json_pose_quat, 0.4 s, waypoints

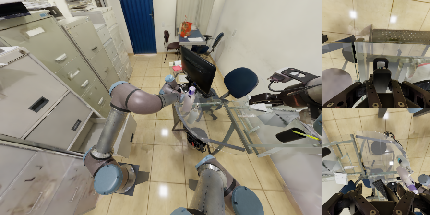R 370 -369 433, 48 -2 -88, 3 100 -1, 87. L 743 -77 26, 8 -49 -87, 98 18 -1, 37. Camera 57 26 771, 58 12 -80, 13 -99 -5
{"right": {"position": [0.370, -0.369, 0.433], "rotation": [0.247, 0.012, 0.969, -0.009], "gripper": 0.087}, "left": {"position": [0.743, -0.077, 0.026], "rotation": [0.195, 0.618, 0.744, -0.166], "gripper": 0.037}}

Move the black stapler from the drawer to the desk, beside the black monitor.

{"right": {"gripper": 0.088}, "left": {"position": [0.743, -0.076, 0.021], "rotation": [0.196, 0.618, 0.743, -0.167], "gripper": 0.000}}
